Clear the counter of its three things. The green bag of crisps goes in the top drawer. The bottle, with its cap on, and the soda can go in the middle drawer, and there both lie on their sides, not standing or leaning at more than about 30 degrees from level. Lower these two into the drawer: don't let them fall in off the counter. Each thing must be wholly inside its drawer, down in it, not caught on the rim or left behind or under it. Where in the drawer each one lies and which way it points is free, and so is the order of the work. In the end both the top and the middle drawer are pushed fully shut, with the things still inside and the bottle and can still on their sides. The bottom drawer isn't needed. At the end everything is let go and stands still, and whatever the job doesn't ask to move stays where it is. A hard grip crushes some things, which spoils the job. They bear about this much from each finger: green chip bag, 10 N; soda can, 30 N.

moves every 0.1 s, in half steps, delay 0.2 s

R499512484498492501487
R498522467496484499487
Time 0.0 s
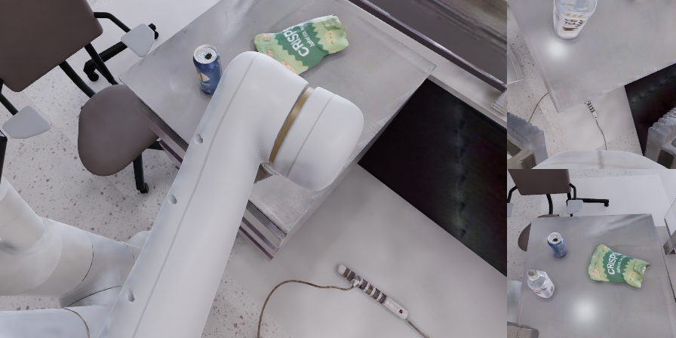C568 R515625306513592536416530454184e439589220

R497546436489470499464
R497562415487460500470
R497574394485454500460
R496582382483448499461
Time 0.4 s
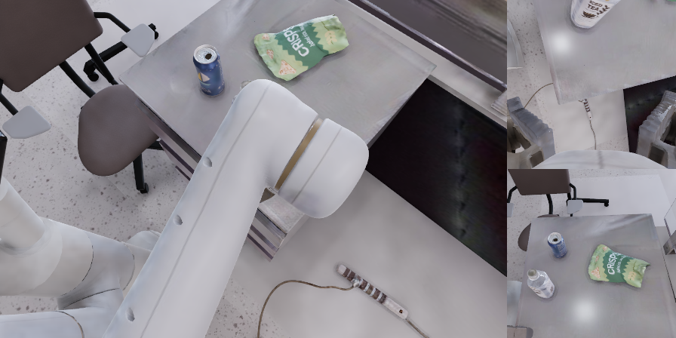C568 R514633295507594532430527434143e436589217

R495586380481448499460
R494586383482448501460
R490596392482446495460
R487606402484446490460
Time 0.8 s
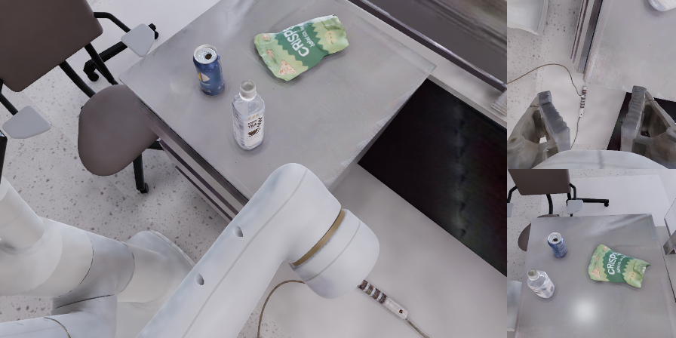C568 R512647275498597522460520411090e431589213

R477618432490448480460
R474626456494450473460
R465628488498456467466
R462626513506464463482
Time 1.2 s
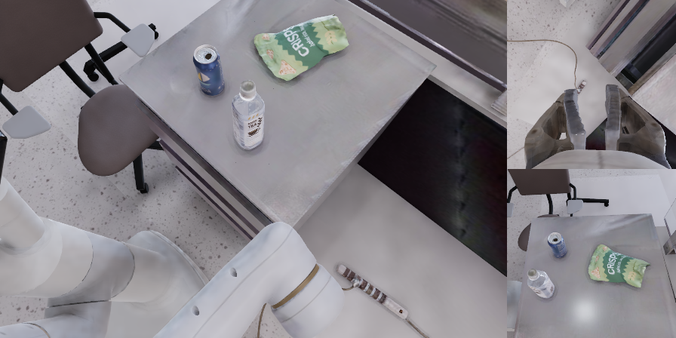C568 R510674259505599513507513401019e421588210

R458622535510470464500
R458618546512472463500
R461606549510476466500
R463594543510480470500
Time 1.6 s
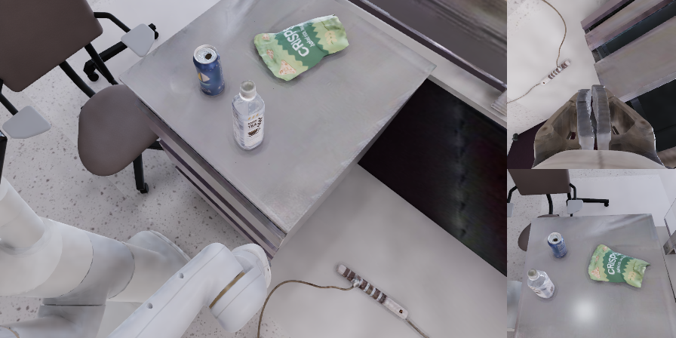C568 R504697265526594523532514406000e411588209

R472568533506482479500
R476550524503486489500
R485538519503490491500
R485536513504492493500
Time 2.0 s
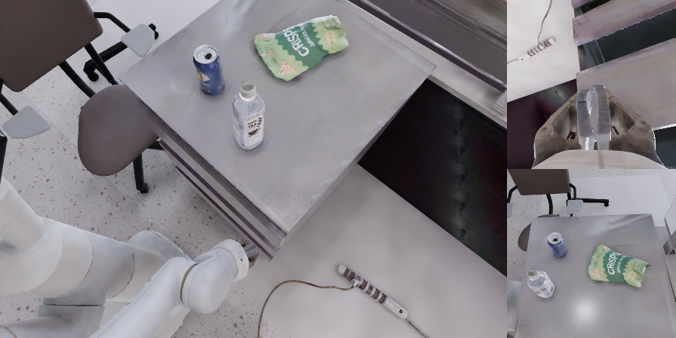C568 R499713274541585534547512412000e412588211

R486542515506494492500
R486546517507494489500
R480564525510492484500
R477576536513488479500
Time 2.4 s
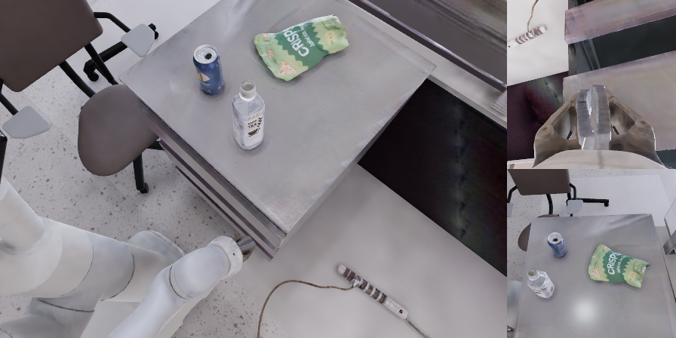C568 R497720279546580539555509417000e419594206

R466596548516484478500e647662385
R463608557518480476500e677700403
R468608566516480483500
R479602569513484488500
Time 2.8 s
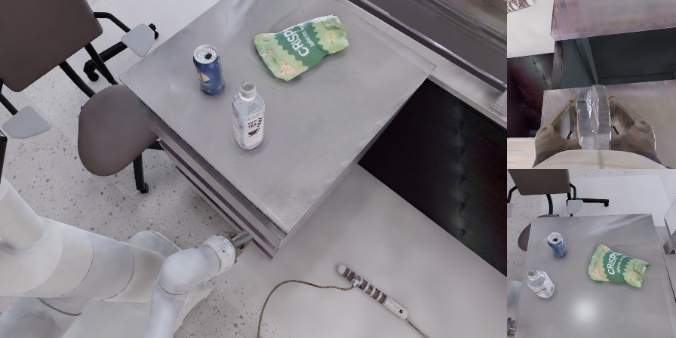C568 R495736287558563551566501425000e444622188

R499586565508488493500
R508576560506492498500
R527560556
R533558555
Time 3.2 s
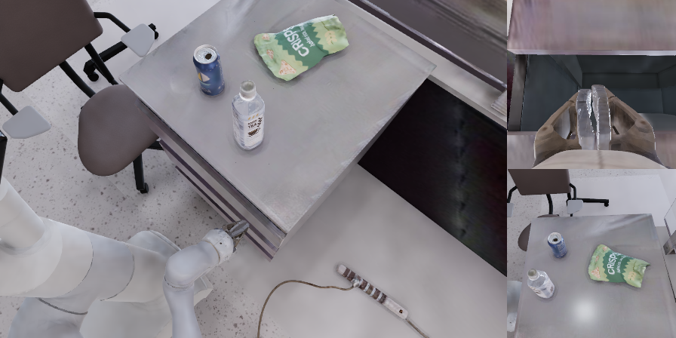C568 R495753300559554560572498431000e472654185

R539550553
R538546551
R527534536
R516524525
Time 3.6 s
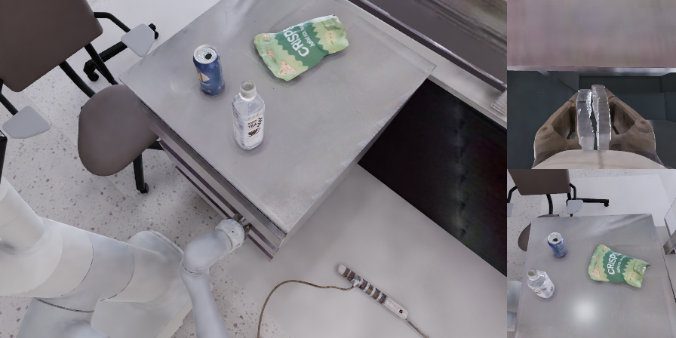C568 R503763310558554561573499431000e484668192

R507512510
R502504506
hold
hold
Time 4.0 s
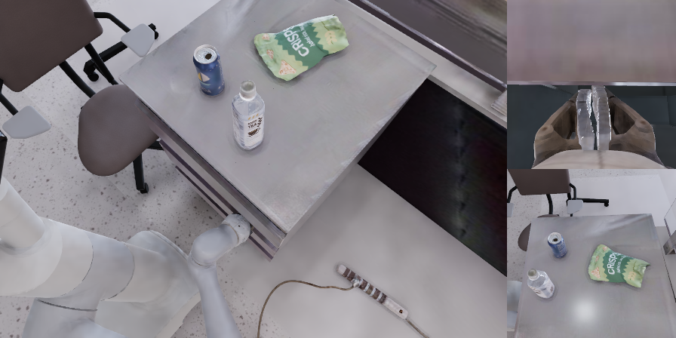C568 R505765313558555561573500431000e488672195

R501506502
R500510500
R498510501
R498510501
R501512502
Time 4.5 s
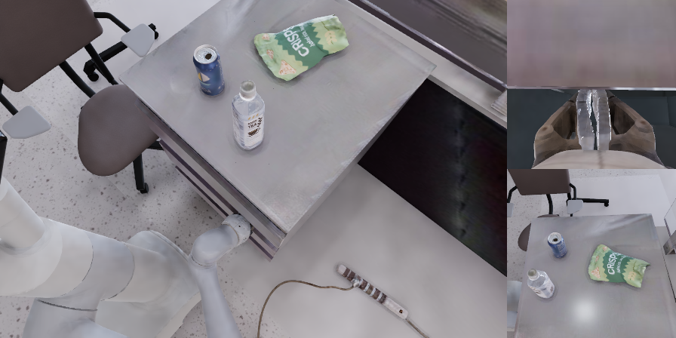C568 R505767313558555561573500431000e489674195

R500510500
R500510500
R500512500
R500512500e497518490
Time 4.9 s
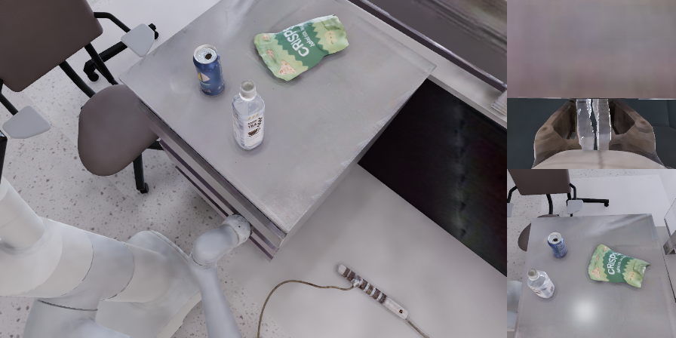C568 R506768313558554561573500431000e489676195

R498514499e495520491
R500500500500500500500
R500500500
hold
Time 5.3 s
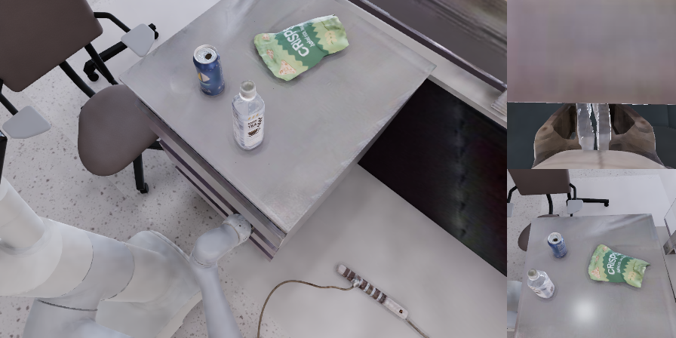C568 R506769314558553561573499432000e489678195

hold
R493502492499500502500
R489504484497500505500
R482504476494502508500
R478508469492502509500
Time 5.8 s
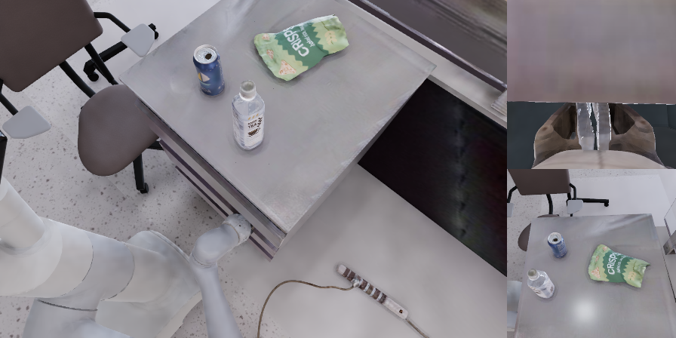C568 R506769314558554561573499432000e489677195

R467510460489500512500
R460512451486500515500
R455510447484500515500
R454508445482500516500
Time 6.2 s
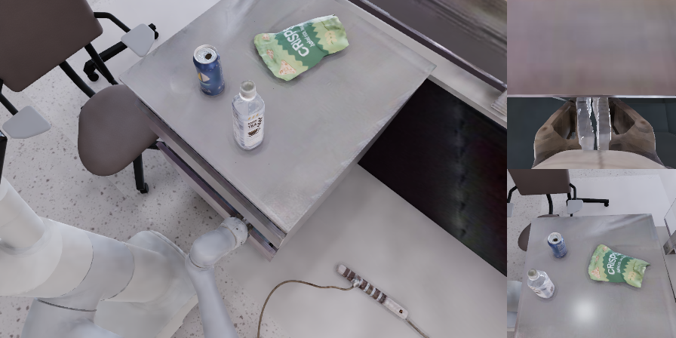C568 R500769307553563557573500432000e486669194

R452508444480500517500
R452504444480500517500
R446502437475500520500
R442502434471498523500
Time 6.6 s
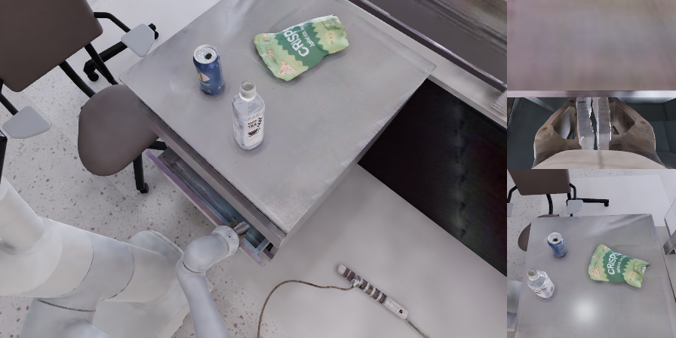C568 R490772296544576547573501431000e482655195

R439502431470498526500
R438504427468498526500
R441504430468498526500e485410561
R446506433470498524500e492424563
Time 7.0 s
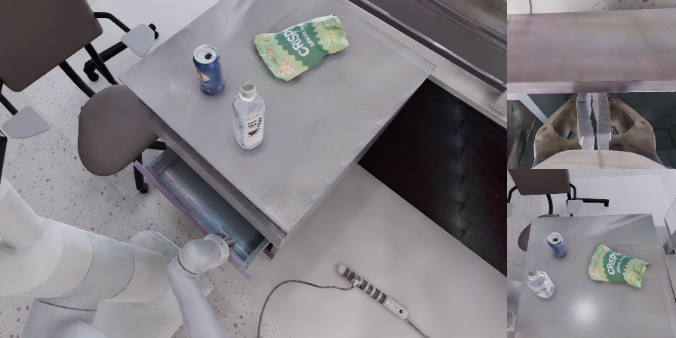C568 R477772283527592530572501431000e478638201

R458504444474496518500
R465502454480498517500
R476502470484498511500
R485502477490498507500
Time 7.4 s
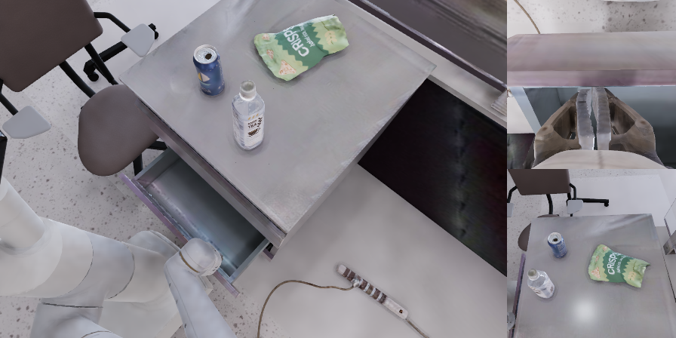C568 R466774271510599512572501431000e477626211

R492500488495498504500
R497500490
R498500494
R498502494
